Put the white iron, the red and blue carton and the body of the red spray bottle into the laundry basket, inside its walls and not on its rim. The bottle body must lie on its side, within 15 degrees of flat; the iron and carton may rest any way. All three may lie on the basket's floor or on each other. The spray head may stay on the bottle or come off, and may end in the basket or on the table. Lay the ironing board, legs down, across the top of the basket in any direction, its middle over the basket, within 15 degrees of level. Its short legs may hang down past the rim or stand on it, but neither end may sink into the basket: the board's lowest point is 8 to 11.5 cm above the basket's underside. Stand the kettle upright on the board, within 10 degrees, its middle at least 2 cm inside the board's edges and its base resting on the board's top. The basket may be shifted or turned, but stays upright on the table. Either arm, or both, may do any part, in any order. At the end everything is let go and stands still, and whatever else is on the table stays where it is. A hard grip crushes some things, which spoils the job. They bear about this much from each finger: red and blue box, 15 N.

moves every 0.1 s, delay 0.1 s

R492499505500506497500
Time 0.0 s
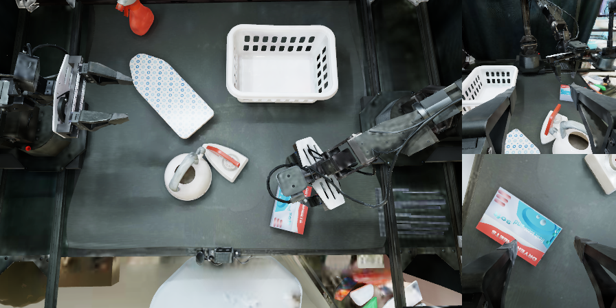C579 R541675268464592482462504593063 L459628304600499496496494400063

R484497509500512495500
R468492516499521492493
R457489522499528490493
R451487525499531488491
R450486526499532487495
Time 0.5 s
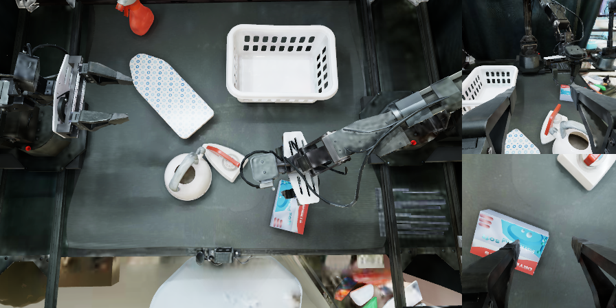C579 R532675273474596491490507599056 L459628304600499496496494400063

R450486525500532488492
R451486526500533487494
R452486526500532488492
R453485526500530489495
R462486520499524492500
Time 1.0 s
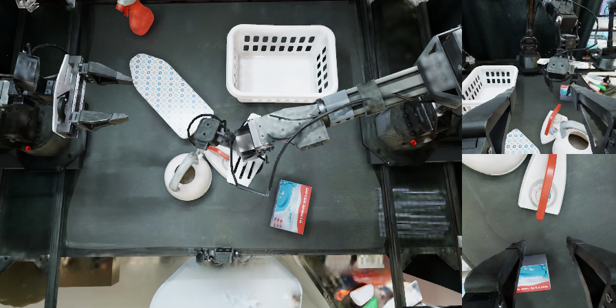C579 R511672283494600501540502592044 L459628304600499496496494400063

R472487515499518494500
R483489508499510498500
R491490503499504501500
R495490502
R495490501
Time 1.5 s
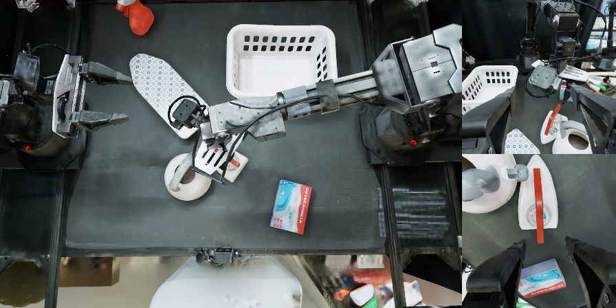C579 R503671287503600501557497582043 L459628304600499496496494400063

R496490502
R495490502
R496491502
R498493501
R499494501
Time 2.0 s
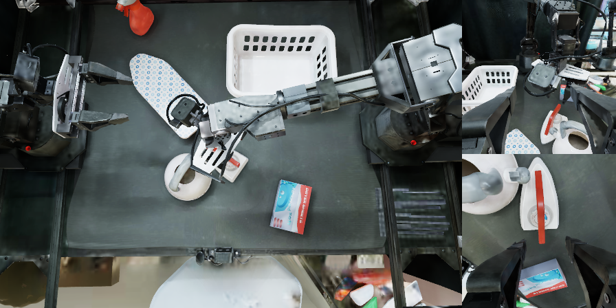C579 R502670287502600501558498581043 L459628304600499496496494400063

R499495500
R499496500
R500497499
hold
hold
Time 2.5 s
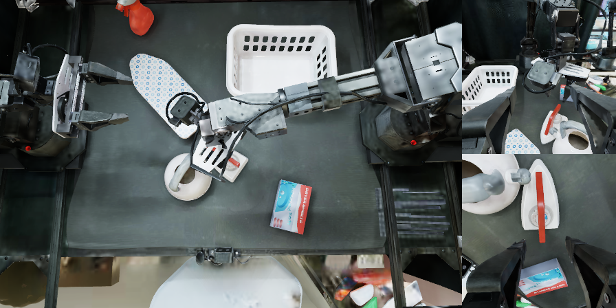C579 R502668288501600500558499581043 L459628304600499496496494400063

hold
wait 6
R497515501
R493529502
R494540503
R497545503501501497500
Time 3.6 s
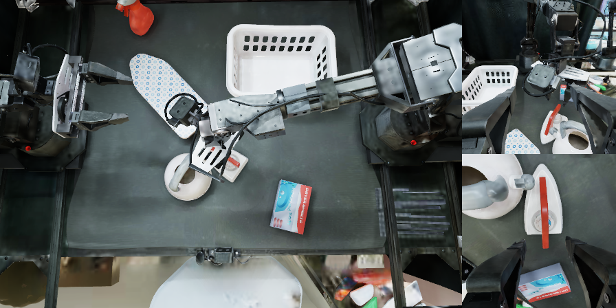C579 R500672288498600500558501581043 L459628304600499496496494400063

R500541501
R502539501
R503527501
R503517501
R504511501
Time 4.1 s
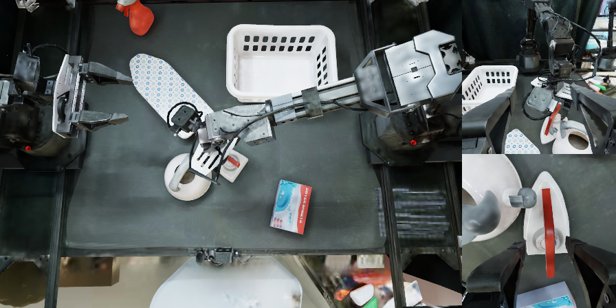C579 R499683288499600500559501581043 L459628304600499496496494400063

R504511501
R504510500501499498460
R503509500501499498460
R503507500500499498473
R501504500500500499491
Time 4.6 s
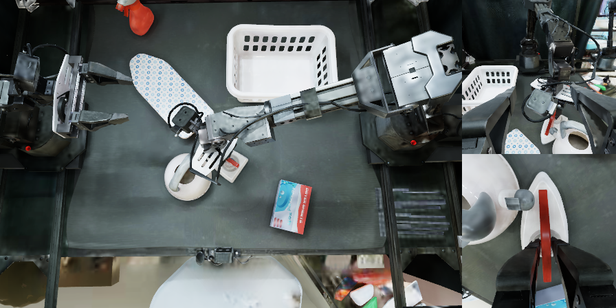C579 R499685288500600501559500581010 L459628304600499496496494400063

R502505500500500499491
R502504500500499499491
R501504500
R502504499
R502504499
R501504500
R502505500
R502504500
R501504499
R502505500
R502504500
R502491500
R502477500
R514461506500505499491
R521446514500510502491
R533437522500515503491
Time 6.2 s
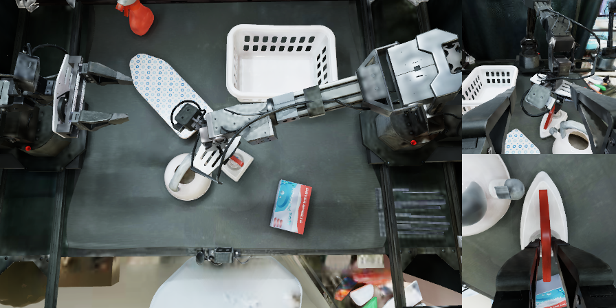C579 R503679289504600501561497579010 L459628304600499496496494400063

R542438528500518502491
R546441530500519502491
R547441530500519502491
R547442529500518502491
R548444528500518501491
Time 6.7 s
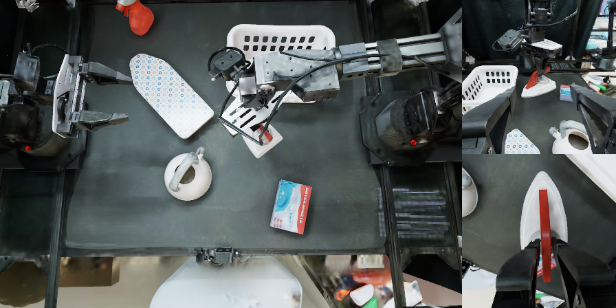C579 R521654302502600501581498559010 L459628304600499496496494400063

R548448528500519500491
R547451529500519500491
R543469535500518500491
R540485540500519500491
R534510547500519500491
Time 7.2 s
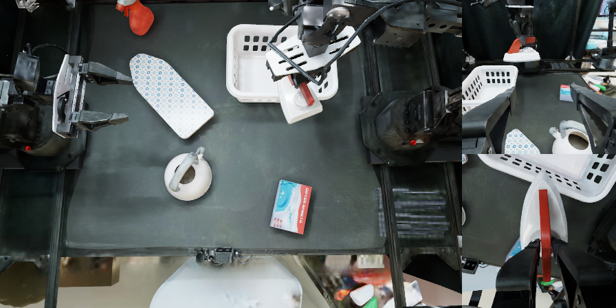C579 R542635318501600501595499530010 L459628304600499496496494400063

R530528551499519500491
R527538553499518500491
R525540553500518500491
R519532542500514500491
R515524531500510500491
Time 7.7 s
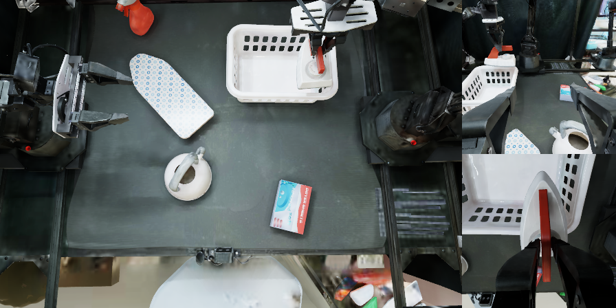C579 R552647339501600500600499504010 L459628304600499496496494400063

R507515517500504500491
R502508507
R500504502
R500503500
R500503499
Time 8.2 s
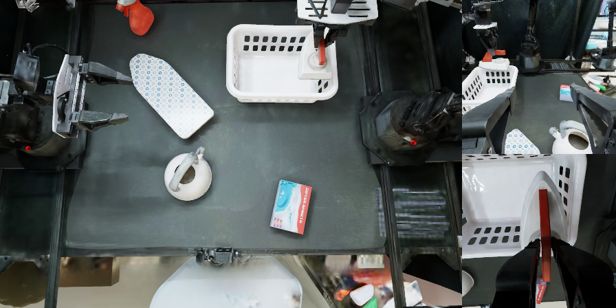C579 R555651345500600501600500497010 L459628304600499496496494400063

R500503500
hold
hold
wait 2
R497513502
R493526504
